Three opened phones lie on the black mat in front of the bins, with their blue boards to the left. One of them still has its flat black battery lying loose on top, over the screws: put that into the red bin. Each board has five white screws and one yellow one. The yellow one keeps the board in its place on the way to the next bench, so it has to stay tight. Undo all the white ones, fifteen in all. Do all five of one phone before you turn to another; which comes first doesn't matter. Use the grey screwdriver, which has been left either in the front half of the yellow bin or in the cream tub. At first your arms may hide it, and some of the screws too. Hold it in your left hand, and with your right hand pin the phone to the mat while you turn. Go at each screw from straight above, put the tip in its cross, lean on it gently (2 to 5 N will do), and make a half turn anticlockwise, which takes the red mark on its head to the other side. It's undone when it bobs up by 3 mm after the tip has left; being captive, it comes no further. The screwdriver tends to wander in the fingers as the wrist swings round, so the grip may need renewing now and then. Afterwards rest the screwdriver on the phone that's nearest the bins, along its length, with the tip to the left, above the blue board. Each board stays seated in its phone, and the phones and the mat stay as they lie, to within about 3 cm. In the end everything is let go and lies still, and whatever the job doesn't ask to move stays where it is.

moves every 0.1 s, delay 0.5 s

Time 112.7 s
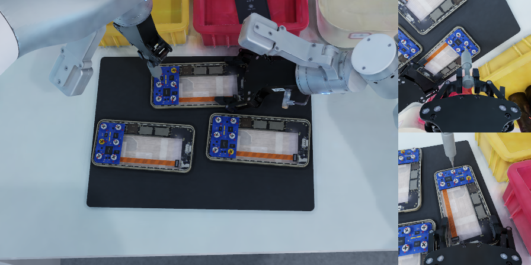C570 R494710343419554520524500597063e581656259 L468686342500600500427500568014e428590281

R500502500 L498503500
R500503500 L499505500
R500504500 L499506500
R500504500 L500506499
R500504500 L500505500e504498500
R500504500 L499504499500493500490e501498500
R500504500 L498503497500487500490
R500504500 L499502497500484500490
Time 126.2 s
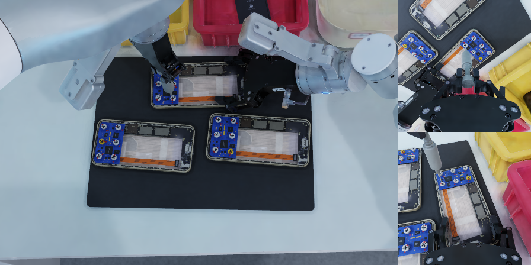C570 R494710343418554520524500597063e581656259 L474686336500600500431500572014e427589280

R500504500 L501505500e511489499
R500504500 L498504501
R500504500 L498503499500493500490
R500504500 L497503498500487500490
R500503500 L497503498500484501490
R500503500 L497502498500482501490
R500504500 L497502498500482501490
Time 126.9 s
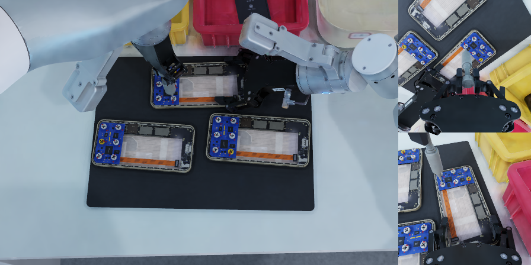C570 R494711343418554520523500597063e580656259 L474688336500600499431500572014e430587280

R500504500 L498502498500482501490
R500503500 L498502498499481501490e500501500
R500503499 L498503498499480501490e495505501
R500504499 L499503499500478500490
R500504499 L499503498500477500490
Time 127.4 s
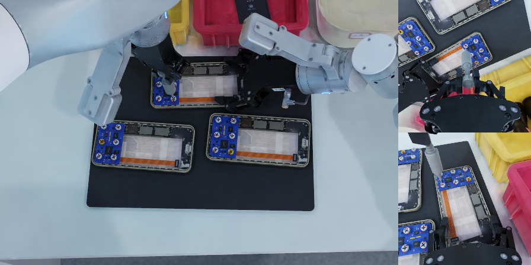C570 R494711343418554520523500597063e580656259 L474688336501600500413501550015e431586280

R500503499 L499503498500474501490e494504500
R500503499 L499502498499471501490e488510502
R500503499 L499503498499467499490
R500503499 L499503499499464500490
R500503499 L499502499500461500490
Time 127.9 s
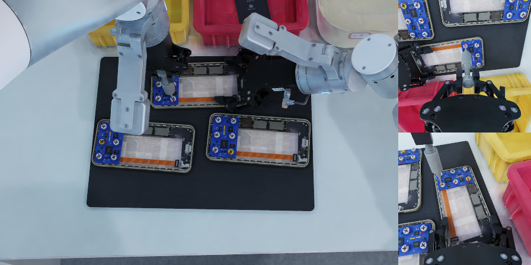C570 R494711343418554520523500597063e580656259 L474688336501600500401501513015e432584279

R500503499 L499503499500458501490e486515502
R500503499 L499503498499457500490e484518502
R500503499 L500503497499457498490
R500503499 L500502497499459500490
R500503499 L501502497499460500490
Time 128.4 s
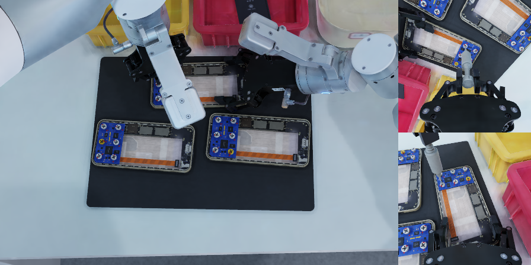C570 R494711343418554520523500597063e580656259 L474688336501600500412501452015e429585280

R500503499 L500503498499463500490
R500503499 L500503498499467500490
R500503499 L501502498500471500490e492514502
R500503499 L500502498500473499490e491516501
R500503499 L500503498500475499490
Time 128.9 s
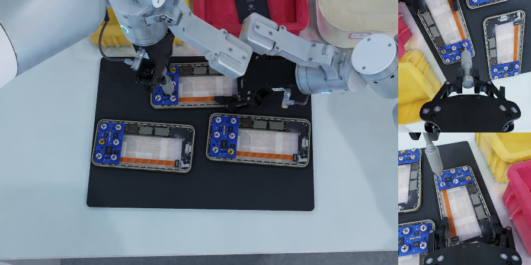C570 R494711343418554520523500597063e580656259 L473688336500600501474501403014e425590280

R500503499 L501503499499478500490
R500503499 L501503499499480500490
R500503499 L500503499500480499490
R500503499 L500502499500481500490
R500503499 L498502499499482501490e514481499
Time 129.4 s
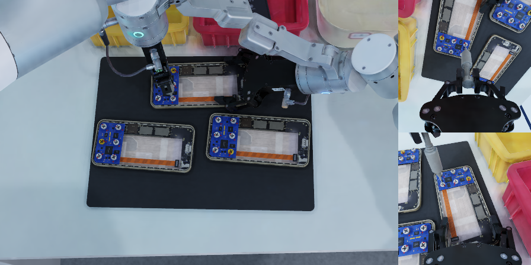C570 R494711343418554520523500597063e580656259 L473688336500600501532501405014e423594281

R500503499 L499502499499484501490
R500503499 L499502500500486501490
R500501499 L499493500500493501490
R500499499 L499485500e508481496
L500488500500521500490e505486497
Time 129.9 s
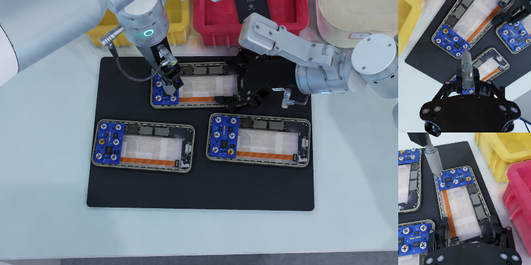C570 R494711343418554520523500597063e580656259 L474688336501600501568500427015e425593281

L499495502501541501490
L499500499499553501490
L497500498498560502490e507491498
L492499497498562504490
L492500498498560504490
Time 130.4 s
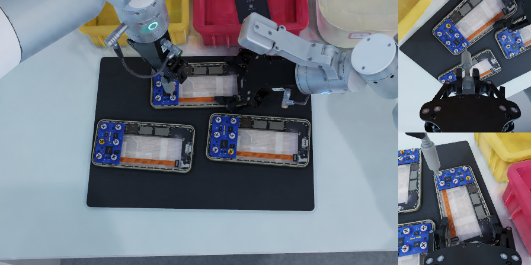C570 R494710343419554520524500597063e580656259 L474685336501600501574500433015e429588280

L493499502499553504490e492510502
L496499505500546501490e486517504
L504502504499544498490
L501501505500545500490
L500500504500545500490
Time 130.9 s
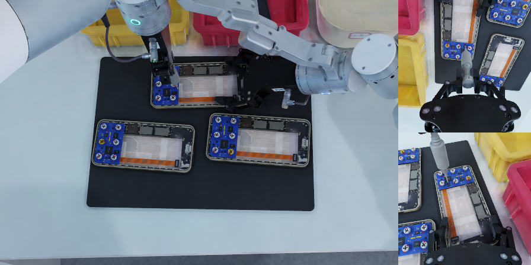C570 R494710343419554520524500597063e581656259 L475685338502600501497501400014e431584279

L499501504500545500490e495512503
L499502503500545501490e494515503
L503503501499545499490
L503503500499546499490
L501503500500545500490
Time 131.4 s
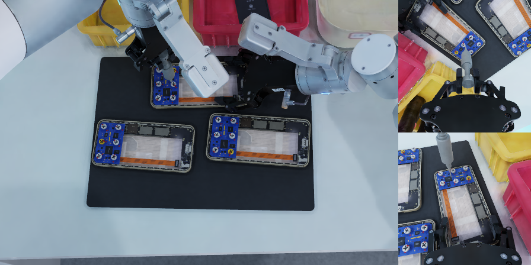C570 R494710343419554520524500597063e581656259 L474684341501600501414501450014e430588281

L502503499499544499490
L504503497499547499490
L496500497499538502490e513482498
L493499492497528503490e509487498
L492499490496518503490e506491499
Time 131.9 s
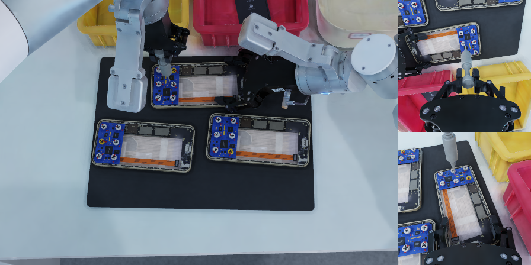C570 R494710343419554520524500597063e581656259 L473685342499600501404498526014e429593282

L494499494497508502490
hold
hold
hold
hold
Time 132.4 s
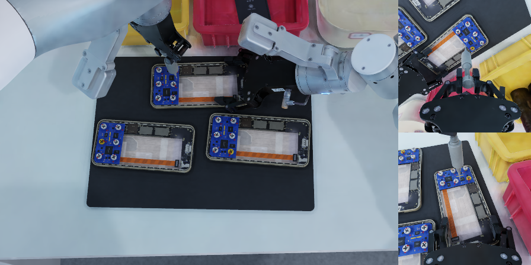C570 R494710343419554520524500597063e581656259 L474686342501600501426500567014e430591282

R500501500 L501502500
R500502500 L501504500
R500503500 L501506500
R500504500 L501506500e506497500
R500504500 L500506500e506496500
R501504500 L499504500
R501504500 L499503499500493500490
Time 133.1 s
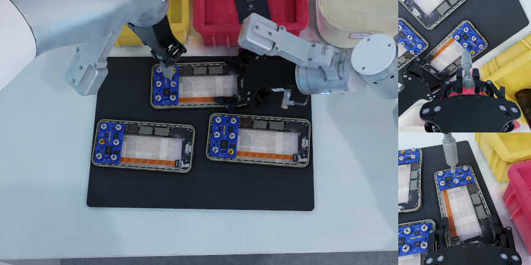C570 R494710343418554520524499597063e581656259 L474687342500600500427500568014e432590282

R501504500 L498503498500487500490
R501504500 L498503498500484500490
R501504500 L498503498500482501490
R501504500 L498503498500482501490
R501504499 L498503498500483501490e501499500
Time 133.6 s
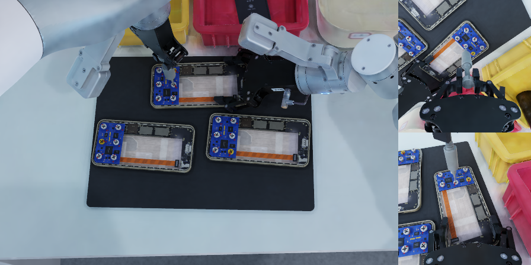C570 R494710343418554520523499597063e580656259 L474688342501600501425500567014e433590282

R501504499 L498503498499481501490e498502500
R501504499 L498503498499480500490
R502504499 L498503498499479500490
R502503499 L499503498500478500490e495503500
R501503499 L499503498500475501490e489508501
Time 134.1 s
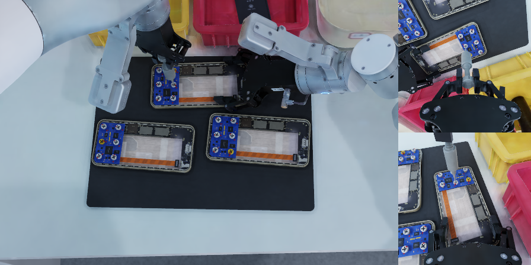C570 R494710343418554520523499597063e580656259 L474688342501600501408500539015e434587281

R501503499 L499503498499472500490
R501503499 L499503498499469500490
R501503499 L498503498499466499490e488510501
R501503499 L498503498500462499490e485513501
R501503499 L499503498499459499490
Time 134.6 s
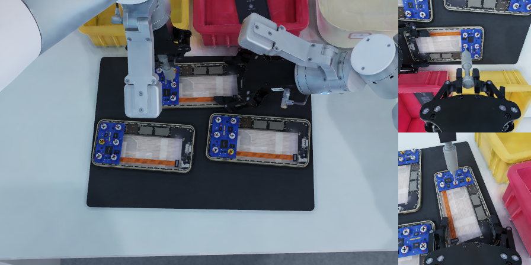C570 R494710343418554520524499597063e580656259 L474688342501600502400501499015e434587281

R501503499 L499503498499458500490
R501503499 L499503498499457500490
R501503499 L499503498499458500490
R501503499 L498503498499459500490e494510501
R501503499 L498503498499462500490e493511501
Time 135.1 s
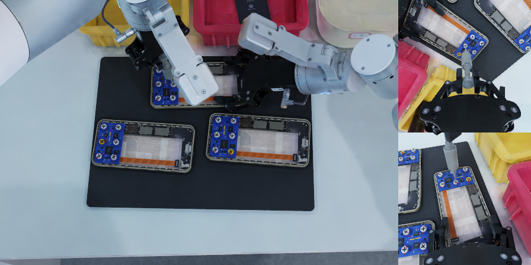C570 R494710343418554520524499597063e580656259 L474688342501600502421502438015e429591281

R501503499 L498503498499464499490
R501503499 L499503498500468499490
R501503499 L499503498500472499490
R502503499 L499503498499475500490
R501503499 L500503498499476500490
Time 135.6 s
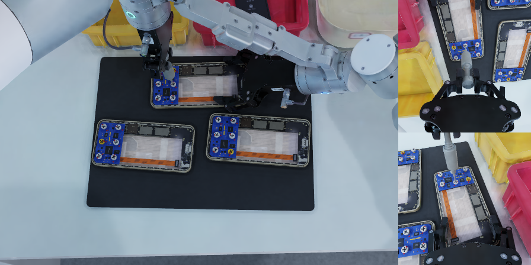C570 R494710343418554520524499597063e580656259 L474688342500600502489502401015e428593282

R501503499 L499503498499478500490
R501503499 L499503498499480499490e508487500
R501503499 L499503498499481500490
R501503499 L500503498499481501490
R501503499 L500503499500483501490
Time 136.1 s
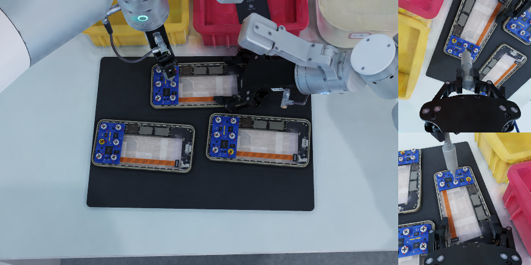C570 R494710343418554520524499597063e580656259 L474688342500600502544502410014e426597282

R501503499 L500503500500486501490
R501501499 L500494500499494500490e508489499
R501499499 L500486499e508483497
L499488500
L499496501
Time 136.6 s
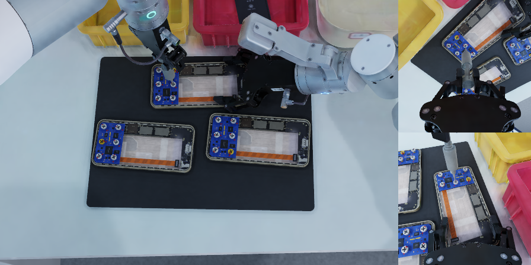C570 R494711343418554520524499597063e580656259 L474688342501600502574501433015e430593282

hold
hold
hold
R500494499500501500500 L501498497500500499490
R499488497501502501500 L502495495500500497490
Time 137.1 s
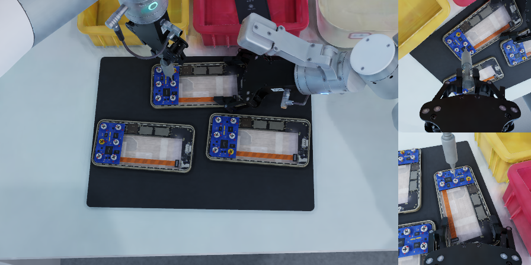C570 R494710343418554520524500597063e581656258 L474685342501600502579500439015e432588281

R495476491505506503483 L502491490500502493490
R492468484507509504483 L504490486500503489490
R487459469511513506489 L505490483500503487490
R485454462515517507500 L506490481499503486490e472492486
R484461459512514507500 L506491482499503487490e475494487
R486469465510512507500 L503493485500503489490
R491479478507509505500 L503496488500502491490
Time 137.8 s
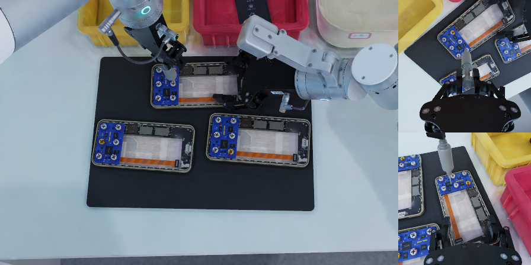C570 R493703340420552530533495594049e586659251 L475682338510599501578493437015e426587279

R493487483503505503500 L503497491500502494490
R497491494502502502500 L502498495500501497490
R497494498 L501498499
R500497501 L501498500
R500497502 L501498500
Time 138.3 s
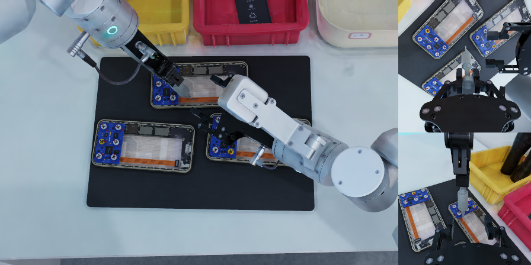C570 R488687326428537559556480581047e593666233 L477679331530595499572477434015e414585274

R500497502
R500497502
R500498501
hold
hold
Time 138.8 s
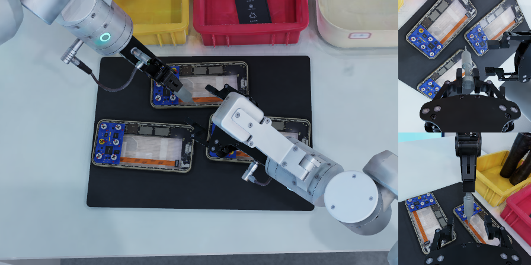C570 R486685323429534561558480579047e592668229 L477679329533594498570474433015e411585273

hold
R495501504500500500490
R491503507500500500490
R484507511500500500494
R480510515
R484507511
R491504507
R496502503500500500463
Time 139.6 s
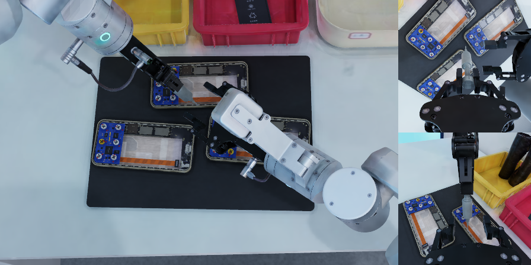C570 R485685325429534562559480578041e591668230 L477678329534594498570474433015e411585273

R499501501500500500463
R500500499500500500477
R500500499500500500487
R500500499500500500487
R500500499500500500487
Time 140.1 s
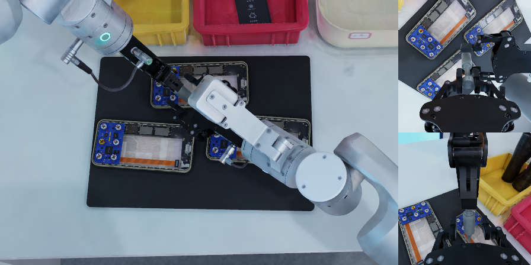C570 R479688330429534562559480578031e585670235 L477678329534594498570474433015e411585273

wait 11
L500500501500500500526
L500500501500500500526
R500500501501500499490 L500499500500500500521
R500501501501500498490 L500499499500500500506
R501501502505497492490 L499497499
R501501503509494486490 L498494499
R501501504515489477490 L497492500
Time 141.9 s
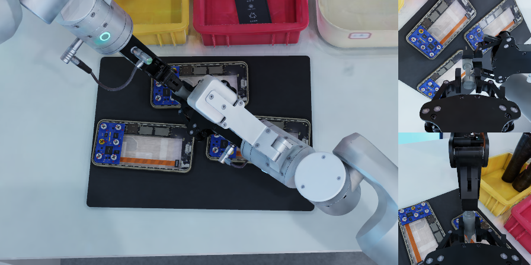C570 R479688330429534562559480578015e585670235 L477678329534594499570474433026e411585273

R501501504520485470490 L497491500
R501499506522482467490 L495489500
R501500506522479466490 L493488500
R502500508522477466490 L491487500
R503500509522476466490 L489487500
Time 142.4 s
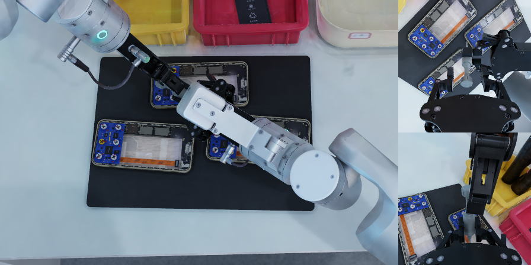C570 R479689330431540560549464580015e586666240 L477677329533594499570474433039e410585272

R503500509521474466490 L486488499
R501500508519473467490 L483489499
R502499509517473470490 L479490498
R502499509516473471490 L477490498
R503501510515470471490 L476491498
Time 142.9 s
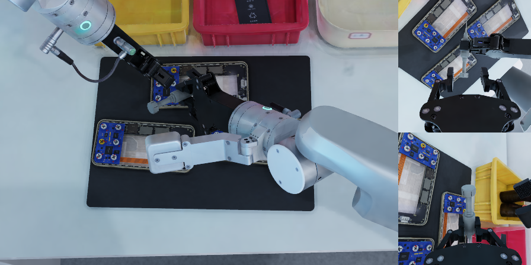C570 R479692331440559554484425564015e590648259 L473671329534594499570474433039e408583269

R501502509514467471490 L475492498
R504503512513467472490 L474494497
R503504510512466473490 L473495497
R503506511510464474490 L473496497
R502507510509463474490 L472496498
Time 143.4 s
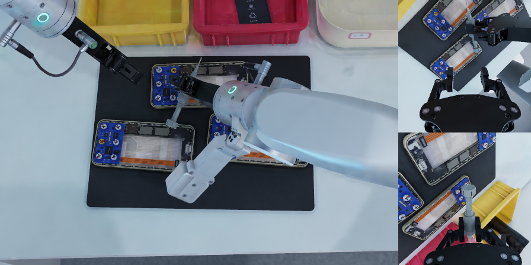C570 R480694333453576545420442516015e584628274 L463666329534594499570474433039e403581265

R503507512507463476490e467484506 L471495498
R502507510505462477490e464486504 L470494498e486508489
R503508510503462479490 L471495499e485511490
R503508509502461479490 L475495499
R505509510502466481490 L479496498
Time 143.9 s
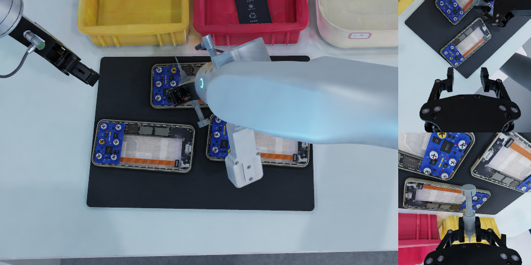C570 R481698335471590532418494443015e569611281 L448663327533594498570474433039e396580259

R505509510502470483490 L481497499
R504511509501481489490 L483497499e493507495
R502515506500488494490 L483497499e492509495
R498517499499495499490 L490498499
R496516497 L493499500
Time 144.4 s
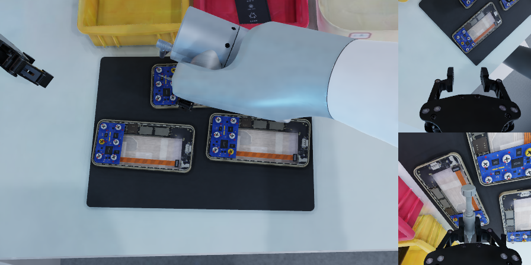C570 R482703337484597520470515406015e552605283 L435661327533594498570474433039e391582254

R499510500 L494499500
R499506500 L493499500
R499501501 L495499499
L498499500
R499499502
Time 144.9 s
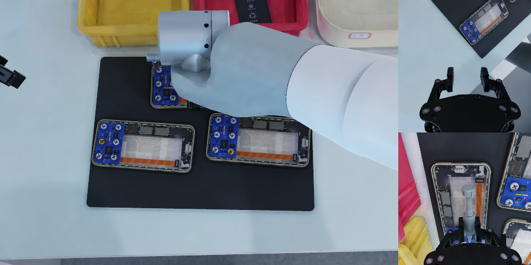C570 R483710340494598518499518402015e543609282 L428659326533594499570474433039e388584251

R499499502
hold
hold
hold
hold
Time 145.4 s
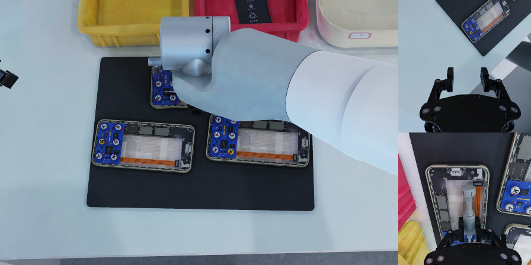C570 R483712340493598518499518402015e543612282 L426659326533594499570474433039e388584251

hold
hold
R500500500500500500515
R500500500500500500515
R500500500500500500512
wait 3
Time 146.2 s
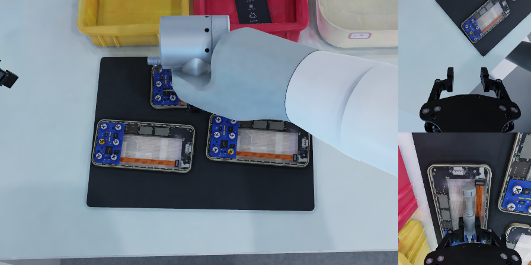C570 R483712340493598518499518402015e543612282 L426659326534594499570474433039e388584251

hold
R500497499
R501493498
R505485497500497500500
R509479497501494500500
R520471494503485500500e537472504
R530465490505478500500e548461501
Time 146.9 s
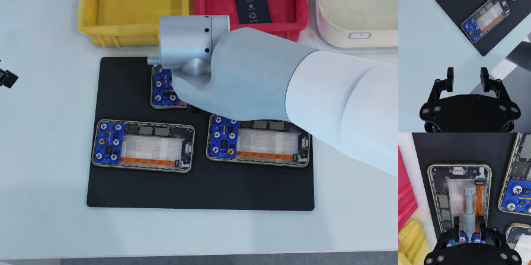C570 R483712340493598518499518402028e544611282 L426659326534594499570474433039e388584251

R541461487506470501500
R548460486509463500500
R546467488508470499500
R536474489506477499500e524454479
R524483492504484499500e507462483
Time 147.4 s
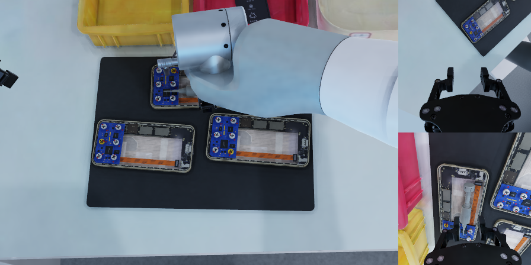C570 R488702337490598519516520403028e553602282 L426659326534594499570474433039e388584251

R520487498504491498500
R510494499502496499500
R504499500
hold
hold
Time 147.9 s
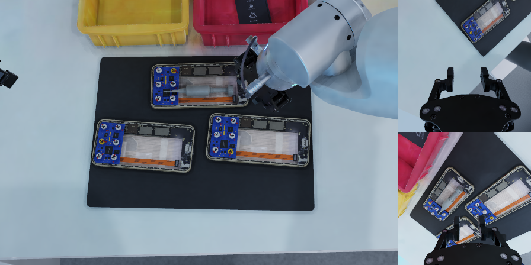C570 R506687330478595522562531428028e575581275 L426659326534594499570474433039e388584251

hold
hold
hold
hold
hold
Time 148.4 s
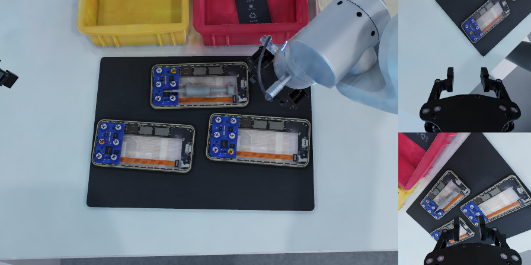C570 R510684329478595523566532432028e576576273 L426659326534594499570474433039e388584251

hold
hold
hold
hold
hold
